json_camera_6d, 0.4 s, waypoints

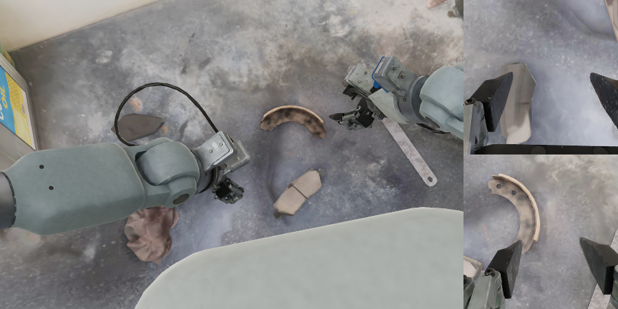R 210 -96 1167, -41 -3 91, 54 -82 21, 57. L -1 39 1181, 32 4 95, 53 82 -22, 72. Camera 1212, 0 -25 -97
{"right": {"position": [0.210, -0.096, 1.167], "rotation": [-0.739, -0.574, -0.352, 0.536, -0.818, 0.208], "gripper": 0.057}, "left": {"position": [-0.001, 0.039, 1.181], "rotation": [0.781, -0.575, -0.242, 0.534, 0.817, -0.217], "gripper": 0.072}}

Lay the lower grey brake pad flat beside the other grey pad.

{"right": {"position": [0.210, -0.095, 1.167], "rotation": [-0.739, -0.575, -0.351, 0.536, -0.818, 0.209], "gripper": 0.058}, "left": {"position": [-0.053, 0.025, 1.186], "rotation": [0.828, -0.511, -0.232, 0.467, 0.856, -0.221], "gripper": 0.072}}
